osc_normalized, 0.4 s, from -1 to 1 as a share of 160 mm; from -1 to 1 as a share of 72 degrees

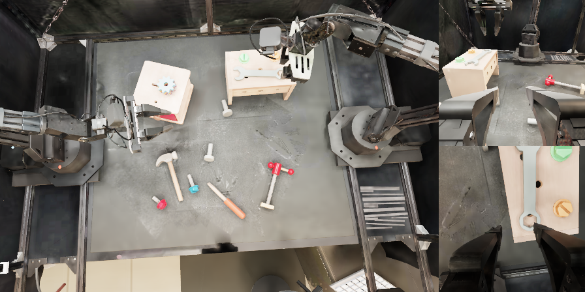R 157 -194 209, 4 25 -97, 100 -10 1, 36. L 40 129 186, 11 -99 -12, -99 -11 -1, 32. Camera -216 2 931, 23 -1 -97, -6 -100 0

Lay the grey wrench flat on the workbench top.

[0.001, 0.008, -0.007, 0.000, 0.000, 0.000, -0.22, 0.000, 0.000, 0.000, 0.000, 0.000, 0.000, -0.07]
